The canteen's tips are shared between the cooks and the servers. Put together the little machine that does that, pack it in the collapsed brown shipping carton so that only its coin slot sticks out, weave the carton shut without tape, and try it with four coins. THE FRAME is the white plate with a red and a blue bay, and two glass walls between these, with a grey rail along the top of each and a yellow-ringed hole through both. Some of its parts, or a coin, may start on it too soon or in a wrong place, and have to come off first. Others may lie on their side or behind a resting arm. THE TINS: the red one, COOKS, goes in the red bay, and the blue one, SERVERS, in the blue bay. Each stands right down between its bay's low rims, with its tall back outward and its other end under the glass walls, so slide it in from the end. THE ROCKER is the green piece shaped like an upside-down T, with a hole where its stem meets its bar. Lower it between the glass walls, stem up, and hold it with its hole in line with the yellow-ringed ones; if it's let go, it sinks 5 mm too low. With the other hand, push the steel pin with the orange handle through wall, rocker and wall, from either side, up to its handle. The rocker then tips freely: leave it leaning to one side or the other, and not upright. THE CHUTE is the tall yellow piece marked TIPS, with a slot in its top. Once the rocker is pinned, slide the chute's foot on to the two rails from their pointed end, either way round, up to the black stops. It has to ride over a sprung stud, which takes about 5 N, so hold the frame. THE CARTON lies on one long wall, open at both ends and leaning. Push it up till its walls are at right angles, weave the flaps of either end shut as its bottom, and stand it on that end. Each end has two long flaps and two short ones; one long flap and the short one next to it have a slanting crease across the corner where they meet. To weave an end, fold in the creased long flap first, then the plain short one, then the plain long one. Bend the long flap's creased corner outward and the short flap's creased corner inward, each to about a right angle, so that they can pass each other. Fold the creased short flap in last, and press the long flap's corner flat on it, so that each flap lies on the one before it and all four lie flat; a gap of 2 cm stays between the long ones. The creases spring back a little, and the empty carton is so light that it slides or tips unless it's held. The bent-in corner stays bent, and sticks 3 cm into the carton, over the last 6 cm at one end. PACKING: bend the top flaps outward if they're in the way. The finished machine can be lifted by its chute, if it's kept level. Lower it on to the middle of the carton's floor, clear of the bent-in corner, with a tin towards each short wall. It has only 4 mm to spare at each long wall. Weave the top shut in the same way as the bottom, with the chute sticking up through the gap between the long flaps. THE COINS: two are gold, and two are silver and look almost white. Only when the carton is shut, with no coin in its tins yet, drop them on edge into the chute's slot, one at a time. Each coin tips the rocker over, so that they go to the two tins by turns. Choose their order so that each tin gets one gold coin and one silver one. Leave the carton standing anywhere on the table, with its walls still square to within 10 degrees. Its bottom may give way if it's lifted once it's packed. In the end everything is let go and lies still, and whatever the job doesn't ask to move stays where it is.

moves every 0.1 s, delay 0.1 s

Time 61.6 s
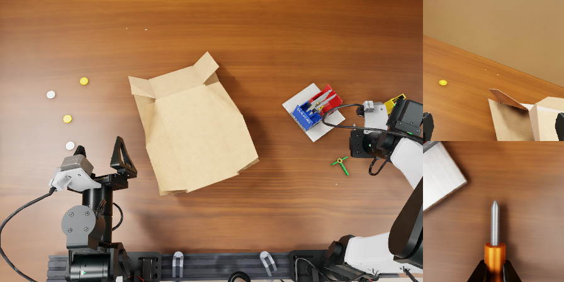C573 R598725325499593537600501502014 L444678307492506599594466510093

R503501505501502500487
R503501505501502500487
R505475511503502499490
R507449517505502498490
R503426525508501497490
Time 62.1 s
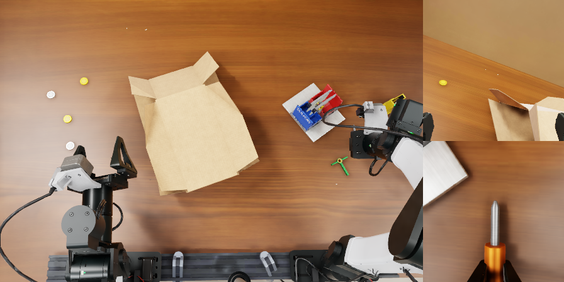C573 R597725324499594535600501501013 L444678307492506599594466510093

R499409541515499496490
R486408547515497497490
R474415547512495499490
R463431549510495500490
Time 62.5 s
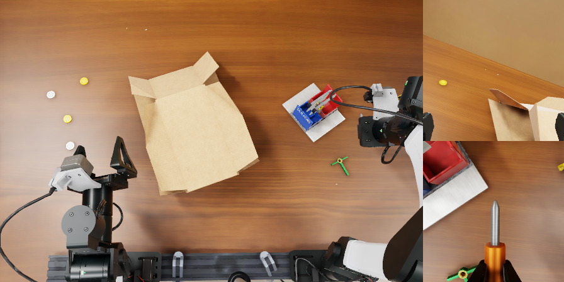C573 R595706325499595530600500504013 L444678307492506599594466510093

R458444551510495501490
R448467554507495502490
R441482555505496503490
R437494557504498503490
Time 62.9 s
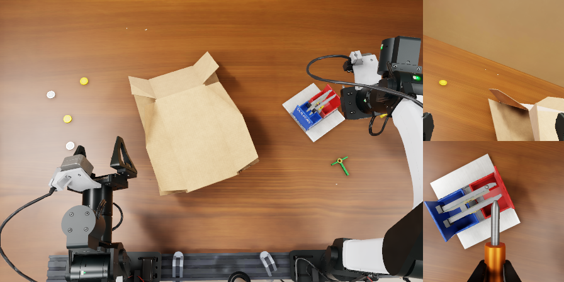C573 R581691336497595533599498515013 L444678307492506599594466510093

R437500557505500503490
R444512553506502503490
R450522551508503504490
R457534545507504504490
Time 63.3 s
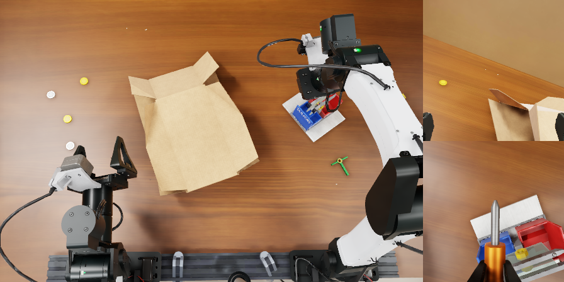C573 R559699351495595530597498524013 L444678307492506599594466510093

R460543542506504504490
R469542533506504504490
R478539525505504504490
R487531516504504503490
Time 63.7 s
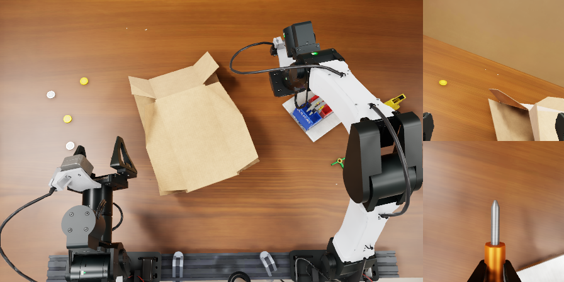C573 R549714360494594532597498524013 L444678307492506599594466510093

R491529511502503503490
R492517509502502503490
R492506509503502504490
R492500510503502504490
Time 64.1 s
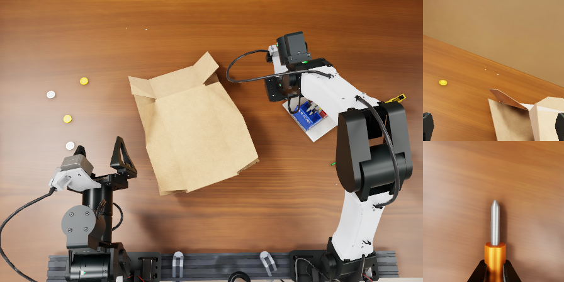C573 R548725361495594533597497522013 L444678307492506599594466510093

R492499509503502504490
R492499509503502504490
R492499509503502504490
R492499508502502503490
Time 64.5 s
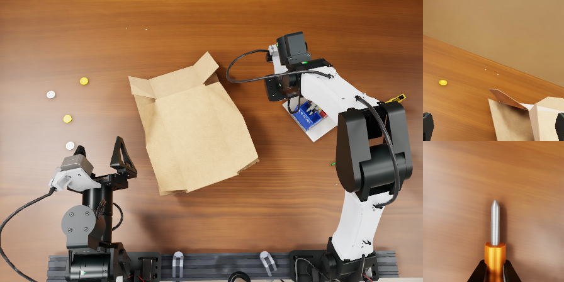C573 R548725362495594534598497522013 L444678307492506599594466510093

R492499508502502503490
R492499508502501503490
R492499508502501503490
R492499508502501503490
R492499508502501503490
R492499508502501503490
R495492507504501504490
R498484506506501504490
R499484503505500503540
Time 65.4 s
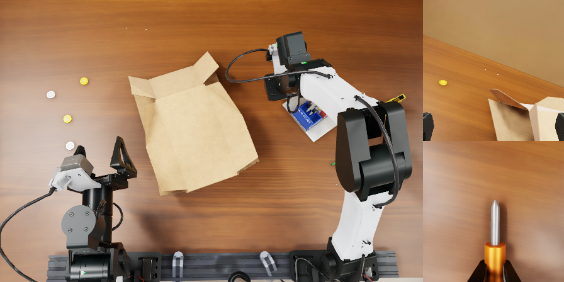C573 R547725363495594535598498521013 L444678307492506599594466510093

R500485502504500503540
R499485502504500503540
R499485503504500503524
R499485503503500503516
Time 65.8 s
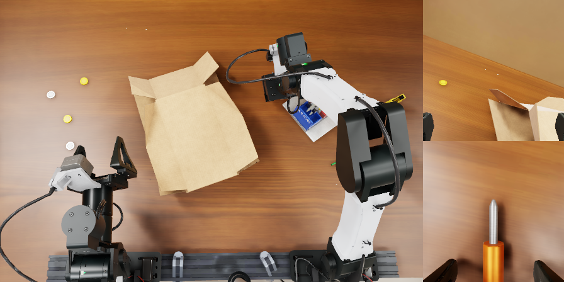C573 R548725363495593536598497520058 L444678307492506599594466510093

R498485502503500503505
R498485503503500503500
R498485503503500503500
R498485503503500503500
R498463504505500504500
R498442505507500504500
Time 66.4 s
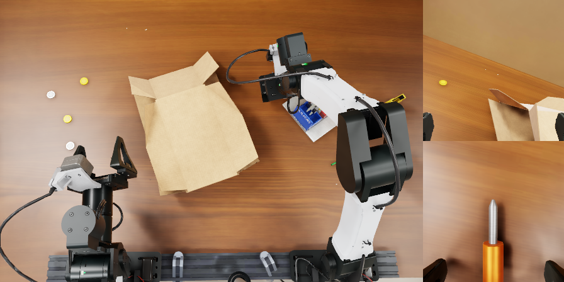C573 R548725362495593535598497520074 L444678307492506599594466510093

R501420500508504504500
R503404497510507505500
R510402494508519505495
R515407494506529505495
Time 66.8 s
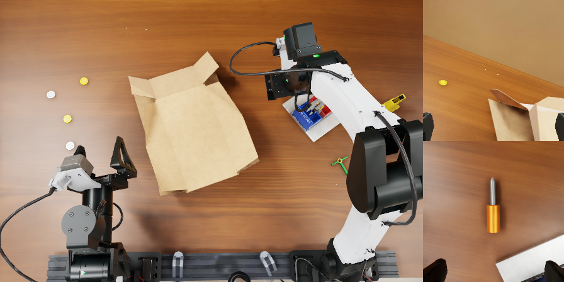C573 R549711357496595532598498518074 L444678307492506599594466510093

R521426494505537504493
R524441494504541503495
R527457491504544502493
R528466492506546501495
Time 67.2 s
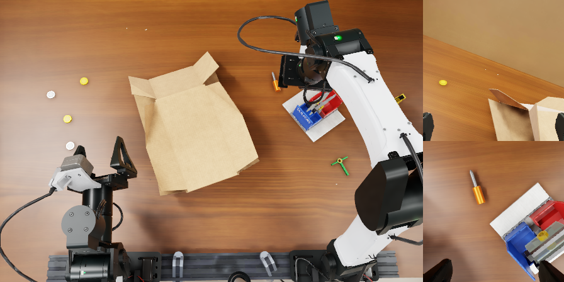C573 R554689350505596527599500484065 L444678307492506599594466510093

R529484490506545499500
R529496490507544498500
R529507488507542497500
R530517486506540496500
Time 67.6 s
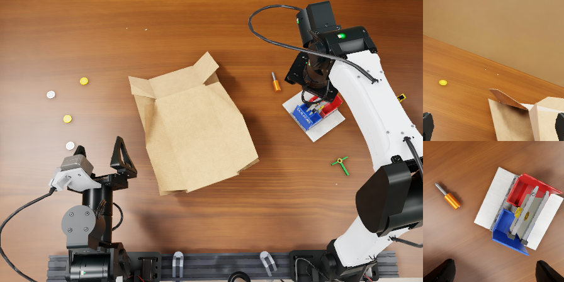C573 R560688345517596522584498446061 L444678307492506599594466510093

R528521494507531497500
R526522501507523497500
R520511502506514498500
R514501501504508498500
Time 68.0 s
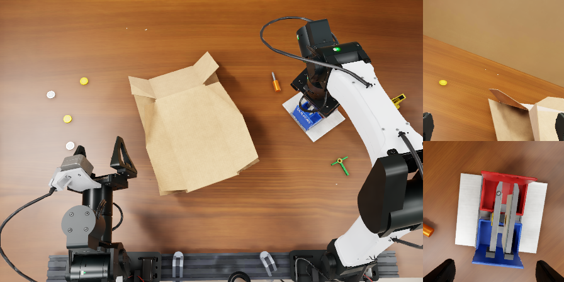C573 R566698343525595518565498424061 L444678307492506599594466510093

R509496501503504498500
R508494502503503498500
R508494502503503498500
R508494502503502498500
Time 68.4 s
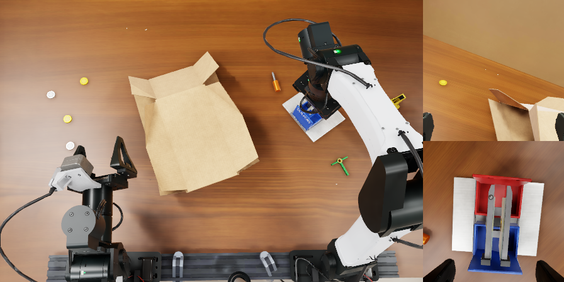C573 R567699343525595518563498422061 L444678307492506599594466510093

R508494502503502498500
R508494502503502498500
R508494502503502498500
R508494502503502498500
R508494502503502498500
R507494501502502498500
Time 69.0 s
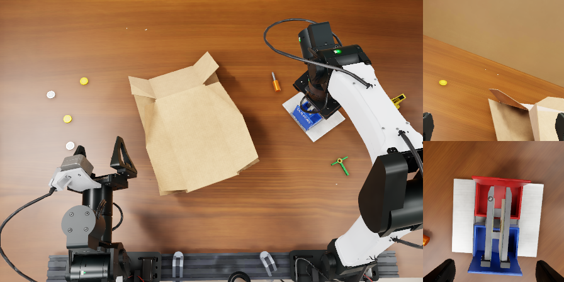C573 R567699343526595518562498422061 L444678307492506599594466510093

R504494501
R502495501
R501495501
R501495501
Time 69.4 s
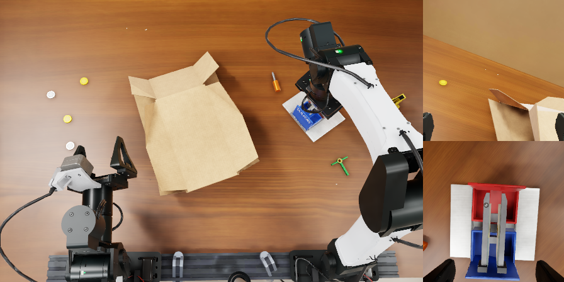C573 R569699343528594519561498421061 L444678307492506599594466510093

R501495501
R500495501
R500495501
R500496501
R500496501
R500496501
R500496501
R500496501
R500496501
R500497501
R500497501
R500498501
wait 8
R502508504501500500494
R504515505501501500494
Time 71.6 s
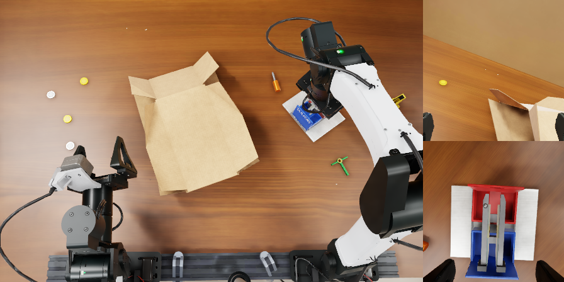C573 R569698343528594519561498421060 L444678307492506599594466510093

R505521505
R505523498497501499500
R504526495495500499495
R504528495494500499495
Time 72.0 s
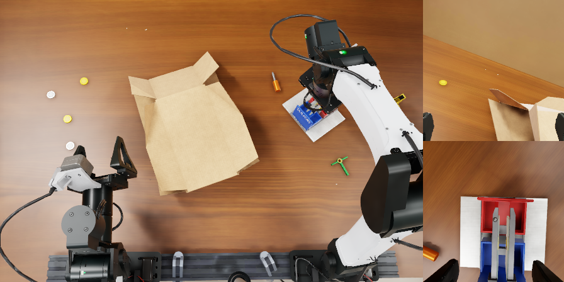C573 R570699347527593524559503420055 L444678307492506599594466510093

R504529495494500499500
R503531495493500499500
R503532494493500499500
R503532494493500499500
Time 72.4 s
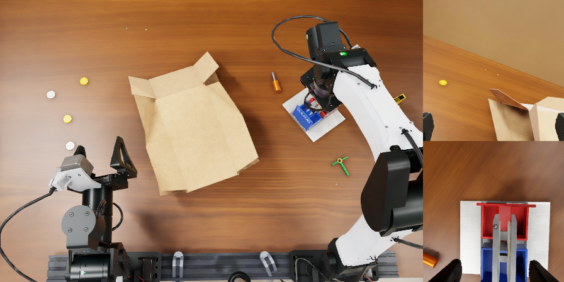C573 R571701348528593525558504419052 L444678307492506599594466510093

R503532494493500499500
R502529493493499499500
R501527492493499499500
R501524492493499499500
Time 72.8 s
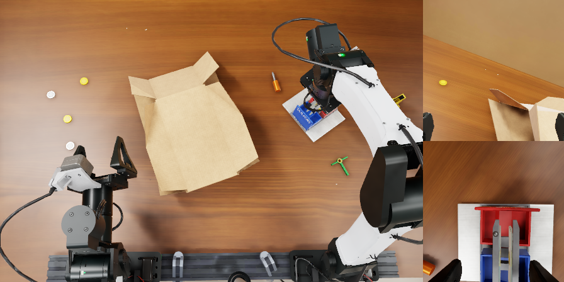C573 R572703348528593525558504419052 L444678307492506599594466510093

R501523492493499499500
R501523492493499499500
R500523492493499499500
R500523492493499499500
R500523492493499499500
R500523492493499499500
R500522492493499499500
R500519493495499499500
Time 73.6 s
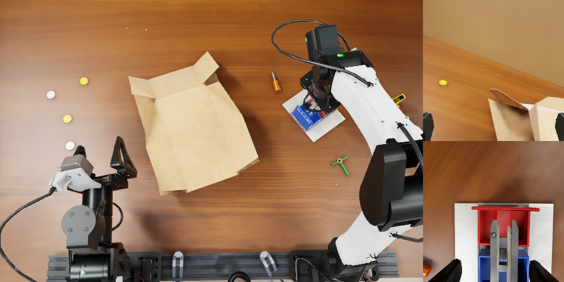C573 R572705348528593523558503418052 L444678307492506599594466510093

R500510496
R500505498
R500504498
R500504498
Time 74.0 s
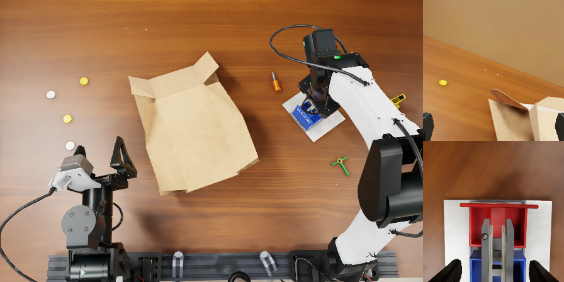C573 R572708346528594520558500418052 L444678307492506599594466510093

R500504499
R500504499
R500504499
R500504499
R500504499
R500504499
R500504498
R500503498
R500503499
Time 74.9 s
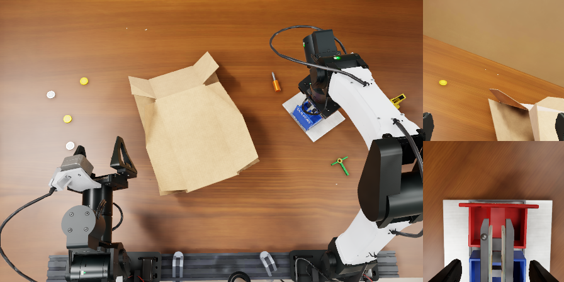C573 R572709346528594520558500418052 L444678307492506599594466510093

R499502499
R499502499
R499502499
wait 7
R500500500500500500460
